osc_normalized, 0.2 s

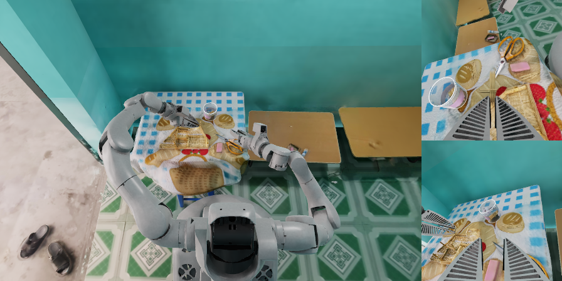R 547 -48 403, 70 47 -53, 25 -86 -44, 37. L 619 159 359, 14 -61 -78, -96 12 -27, 8. Camera -154 41 1502, 51 3 -86, 2 -100 -2

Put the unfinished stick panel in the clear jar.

[0.105, 0.078, 0.032, 0.046, 0.033, 0.034, 0.39, 0.021, -0.120, 0.009, -0.132, 0.088, 0.162, 0.94]
